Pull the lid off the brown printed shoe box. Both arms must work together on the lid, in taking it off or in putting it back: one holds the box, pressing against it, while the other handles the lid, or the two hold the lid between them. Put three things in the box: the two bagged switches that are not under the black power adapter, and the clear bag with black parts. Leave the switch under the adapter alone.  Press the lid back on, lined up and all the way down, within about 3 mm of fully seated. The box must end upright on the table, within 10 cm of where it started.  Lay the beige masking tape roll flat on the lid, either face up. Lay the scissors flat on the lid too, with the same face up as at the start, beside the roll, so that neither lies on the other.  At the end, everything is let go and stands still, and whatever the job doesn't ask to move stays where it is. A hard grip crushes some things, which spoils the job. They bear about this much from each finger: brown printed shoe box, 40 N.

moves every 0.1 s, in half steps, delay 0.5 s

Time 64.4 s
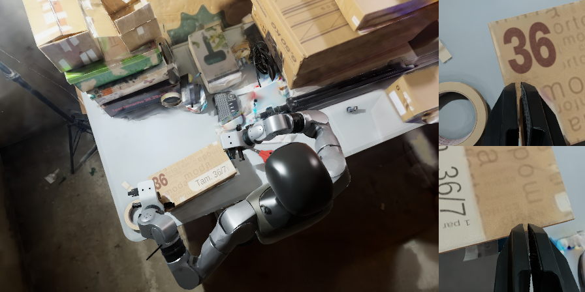C575 R506739313437577489479497598002e574707325 L448736277490583555597496523003e480704223

R550546494495544497500 L440568444488474501500
R542536502501538496500 L455554457490480500500
R516512507502522501500 L475526479494492501500
R499500502501510504500 L486508493
R489492498499502506500 L495496503
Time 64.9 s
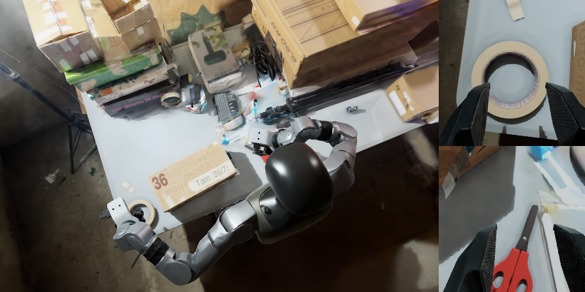C575 R531749318446583510519500598044e595712317 L428743261480589540585496553044e475700226

R489492496499502506500 L496492509
R488492495497502507500 L496492511
R488492493497500507500 L497492513
R490496494 L496494511
R495498495 L498494509
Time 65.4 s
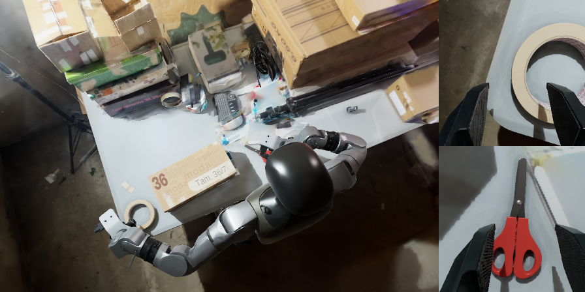C575 R540756318453586520538499593046e602715309 L421753253476592531577499564044e474702230

R497500497 L499496504
hold
hold
hold
R499524496 L500516502
